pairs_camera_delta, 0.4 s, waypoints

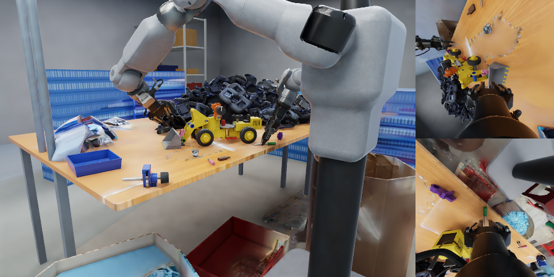R 236 20 1156, -45 88 18, 4 22 -97, 18. L -151 -56 1120, 41 51 75, -74 67 -5, 21. Camera 295, 0 -97 -23

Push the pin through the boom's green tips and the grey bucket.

R: position x=+0 y=+0 z=+2 rotation rx=+0.3 ry=-0.1 rz=-0.2 grip=-18 | L: position x=+0 y=+1 z=-1 rotation rx=+0.0 ry=+0.8 rz=+0.2 grip=+1
